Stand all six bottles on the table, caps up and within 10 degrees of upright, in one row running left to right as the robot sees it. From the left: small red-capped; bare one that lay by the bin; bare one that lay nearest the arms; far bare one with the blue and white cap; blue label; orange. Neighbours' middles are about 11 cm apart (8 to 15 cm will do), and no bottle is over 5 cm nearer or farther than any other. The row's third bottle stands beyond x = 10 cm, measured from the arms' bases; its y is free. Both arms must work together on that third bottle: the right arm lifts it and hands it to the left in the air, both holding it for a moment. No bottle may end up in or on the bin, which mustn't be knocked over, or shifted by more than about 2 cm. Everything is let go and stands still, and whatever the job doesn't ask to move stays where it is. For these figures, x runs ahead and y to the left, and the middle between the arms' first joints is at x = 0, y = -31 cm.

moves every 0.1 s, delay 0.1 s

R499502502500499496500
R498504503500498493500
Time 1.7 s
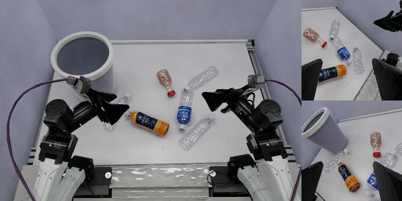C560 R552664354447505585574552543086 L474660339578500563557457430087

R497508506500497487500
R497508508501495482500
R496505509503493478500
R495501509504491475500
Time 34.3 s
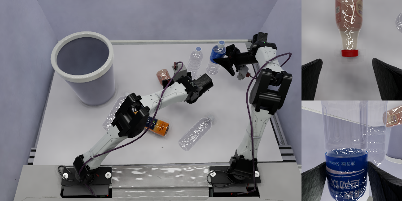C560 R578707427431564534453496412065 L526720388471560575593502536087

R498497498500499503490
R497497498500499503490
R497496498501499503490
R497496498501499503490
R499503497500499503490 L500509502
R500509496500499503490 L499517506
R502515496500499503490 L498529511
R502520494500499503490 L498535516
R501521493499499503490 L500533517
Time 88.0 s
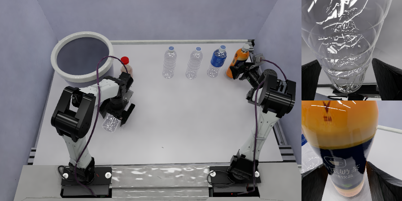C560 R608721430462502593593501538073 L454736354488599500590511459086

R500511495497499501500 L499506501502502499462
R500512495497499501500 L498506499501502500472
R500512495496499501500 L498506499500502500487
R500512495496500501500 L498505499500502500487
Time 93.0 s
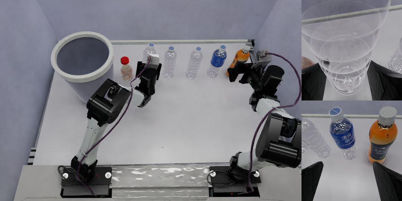C560 R596693403478520595597513519086 L494720423498513599599515500062

R496499496 L505482507511500488490
R497498496 L504483506510500490490
R498498497 L504484506509500491490
R498499497 L504484506509500492490
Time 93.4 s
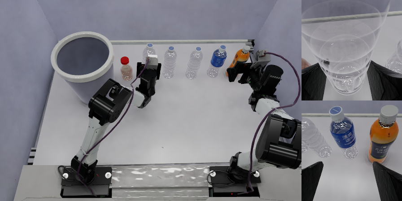C560 R595693403479521595597514518086 L494721424498510599600509501062

R498499497 L504482506509500492490
R498499497 L504481505508500493490
R498499497 L503479505508500493490
R498499497 L503478505508500493490
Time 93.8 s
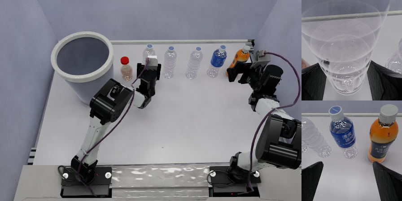C560 R595694403479522595597514518086 L495723424498510599600508501062

R498499497 L503478505508500493490
R498499497 L503478504508500494490
R498498497 L503478504508500494490
R498499497 L503478504508501494490
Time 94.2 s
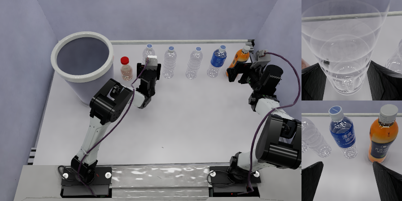C560 R595694403479522595597514518086 L495723425498510599600507501062

R498498497 L503478504508500494490
R499499498 L503478504508500494490
R499500498 L504478504508501494490
R499499498 L504478504508501494490
R499499498 L504478504508501494490
R499499498 L503478504508501494490
R499499498 L504478504508501494490
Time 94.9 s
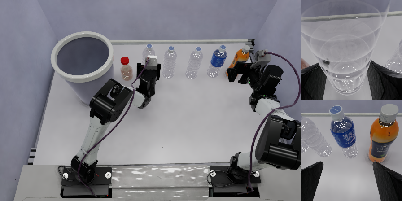C560 R595693403479522595597514518086 L495722425498510600600507501062

R499499498 L503479504508501494490
L504481503507501495490
L504482503507501495490
L503483503506501495490
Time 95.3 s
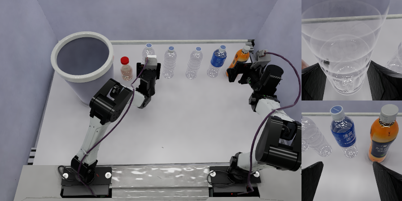C560 R595693402479522595597513518086 L494721425498508600600506501062

L504483503506501495490
L503483503506501496490
L503483502506501496490
L504483502506501496490
L503483502506501496490
L503483502506501496490
L504489503506501496490
L504495503506501496490
L504502503506501496490
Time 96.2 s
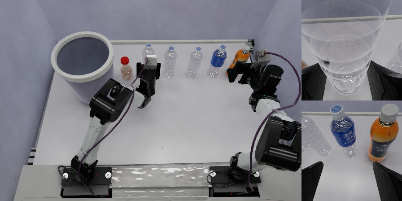C560 R595693402479523595597513518086 L495721425498508600600506501062

L503507503505501496490
L503504503505501496490
L504498504506501495490
L503496503506501496490
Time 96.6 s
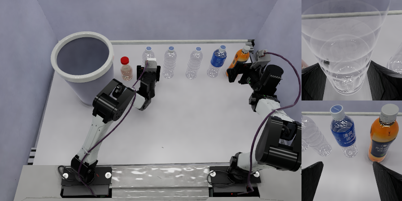C560 R595693402479523595597513518086 L494726425498508600600505502062

L503497503505501496490
L502497501504501497525
L502497501503501498525
L502496501503501498522
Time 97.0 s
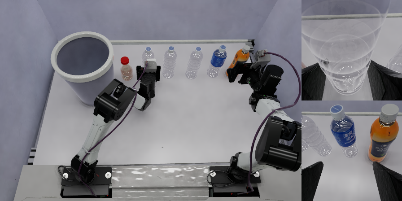C560 R595693402479523595597513518086 L495727426498506600600504502074

L502494501503501498500
L502493501503501498500
L502493501503501498500
L502493501503501498500
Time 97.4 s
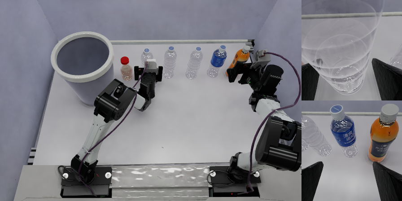C560 R595693402479523595597513518086 L495727426498506600600504502086

L502493501503501498500
L502493501503501498500
L502493501503501498500
L502494501503501498500
L502495496502501498500
L502496491
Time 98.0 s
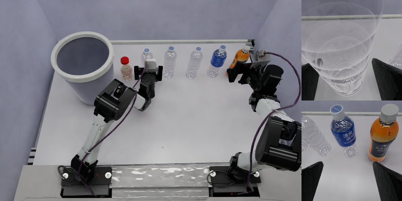C560 R595693402479523595597513518086 L495726426498504600600503502086

L502498479
L502499468
L502494457
L506481452503500498500
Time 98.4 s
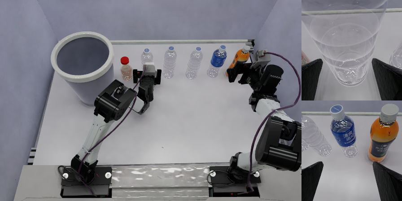C560 R595693402479523595597513518086 L493731421499507600600505501086

L507470463506499496500
L503466465503501498500
L496469463498503502500
L494476468496502503500
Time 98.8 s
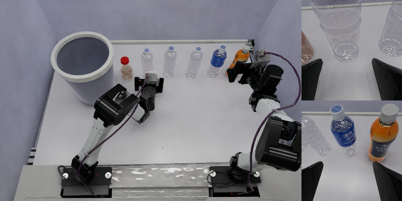C560 R595693402479523595597513518086 L495728408502508600600506498086

L493477466492505506500
L493484463488509509500
L492496462486509510500
L490495460485512509500
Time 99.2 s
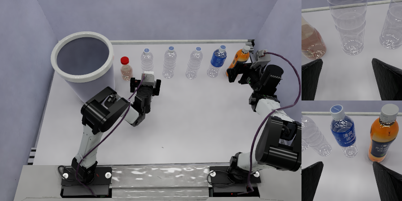C560 R595693402479523595597513518086 L490720399505514599599510493086

L489497459484514509500
L487503458483514509500
L484500457483513508500
L481501457483513506500
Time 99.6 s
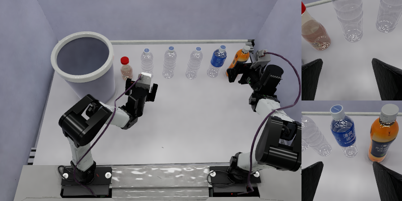C560 R595693402479523595597513518086 L488716391515523596597513482086

L476507458482511506500
L471507458483510505500
L470507457483509504500
L470510456483509504500
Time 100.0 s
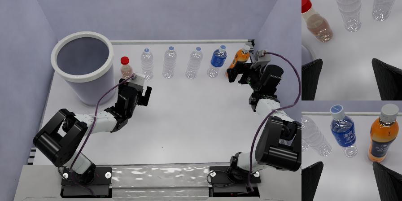C560 R595693402479523595597513518086 L482710382524533592595512471086

L468509456484507503500
L466509457484505502500
L464511457484504502500
L462511458485501501500
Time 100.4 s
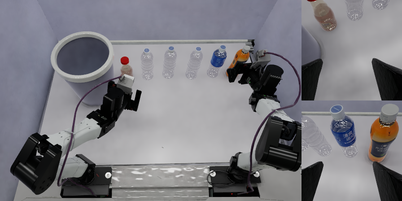C560 R595693402479523595597513518086 L472706373528539588594508466086

L462511459486500501500
L462512459486499501500
L472516466487499502500
L472516467488498502500
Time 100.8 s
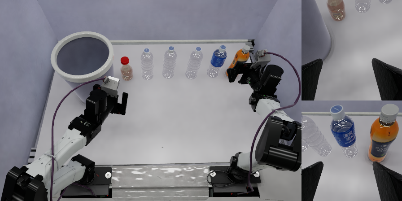C560 R595693402479523595597513518086 L461701365527542587595504469086

L471515467488496502500
L463510466489493501500
L472509472492495501500
L476507473492495500500
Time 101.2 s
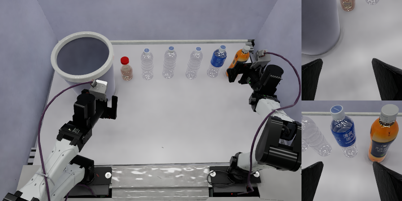C560 R595693402479523595598513518086 L449699357520545587597501477086

L479506475493495501500
L477504475493494501500
L480501478495494501500
L484497481497496500500
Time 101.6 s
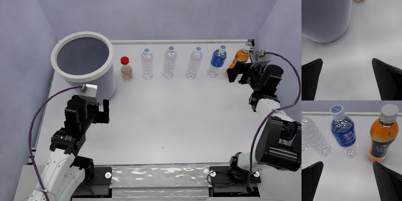C560 R595693402479523595598513518086 L443699352514548587599500484086

L488499484497497500500
L490502486496497501500
L493501487497498501500
L494499489
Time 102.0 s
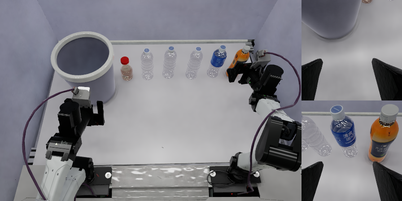C560 R595693402479523595598513518086 L439697349510547588599499489086

L493499490498498501500
L492498491
L494498490499499501500
L496499491
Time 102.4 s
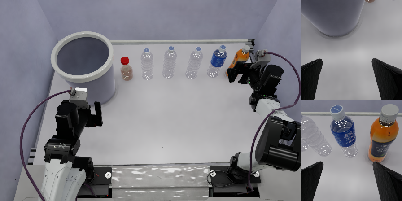C560 R595693402479523595598513518086 L437696347507548588600498493086

L499500493
L501501495498502502500
L501502495498502502500
L501502495498502502500
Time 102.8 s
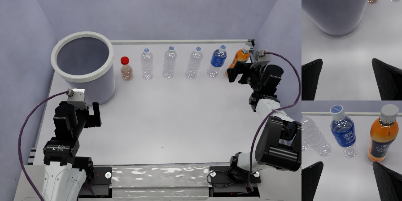C560 R595693402479523595598513518086 L436696346506547588600498494086

L501502496498501502500
L501502496498502502500
L501501496
L500501496
L501501496
L501501496
L501502496
L501502496
L501502496
L501501496
L501501496
L501501497
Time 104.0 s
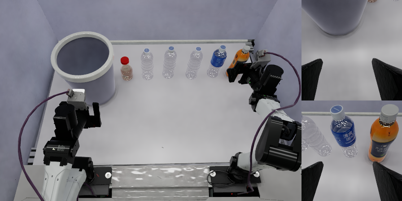C560 R595693402479523595598513518086 L436696346506548588600498494086

L501501497
L501501498
L501501498
L501501498
L501501498
L501501498
L501500498
L501500498
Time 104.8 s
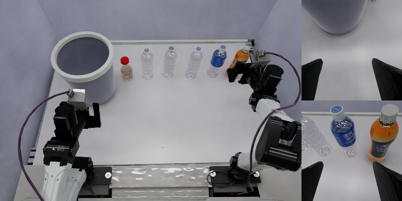C560 R595693402479523595598513518086 L436696345506548587600499493086

hold
hold
hold
hold
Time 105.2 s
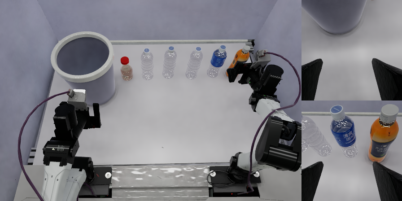C560 R595693402479523595598513518086 L436696345506549587600500493086

hold
hold
hold
hold
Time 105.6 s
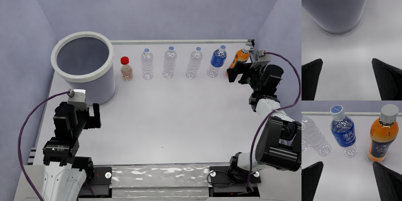C560 R595693402479523595598513518086 L436697345506549587600500493086

hold
hold
hold
hold
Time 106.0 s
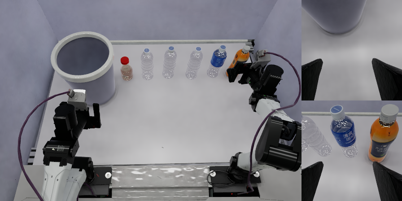C560 R595693402479523595598513518086 L436696345506549587600500493086

hold
hold
hold
hold
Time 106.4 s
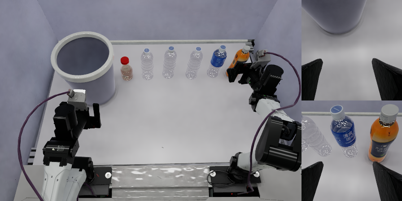C560 R595693402479523595598513518086 L436696345506549587600500493086

done
